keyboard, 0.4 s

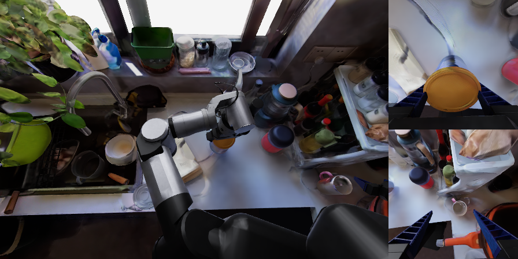R 626 618 75, 4 83 56, 100 1 -7, 103. L 161 789 272, 0 100 6, 99 -1 17, 95. Camera 909, 4 93 37, 100 -4 0

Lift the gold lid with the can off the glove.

L> f42 x41
